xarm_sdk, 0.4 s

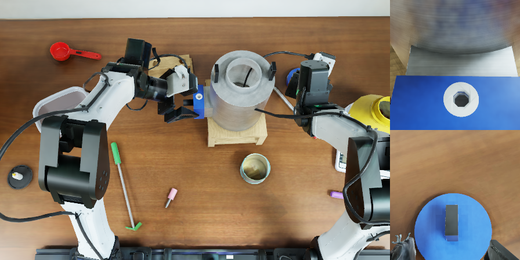R 480 -268 93, 74 -26 -62, -35 -94 -2, 37. L 400 47 125, 5 -82 -58, -100 -6 1, 88. Camera 30 33 898, 35 1 -94, 1 -100 -1
right.set_servo_cartesian([479.5, -267.9, 93.3, -177.9, -51.6, -22.0])
right.set_gripper_position(332)
left.set_servo_cartesian([399.5, 47.5, 125.4, 179.1, -54.8, -85.6])
left.set_gripper_position(783)

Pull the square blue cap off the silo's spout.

right.set_servo_cartesian([479.5, -268.0, 93.1, -178.0, -51.6, -22.0])
right.set_gripper_position(336)
left.set_servo_cartesian([396.9, 42.4, 122.3, 177.7, -54.1, -84.6])
left.set_gripper_position(790)
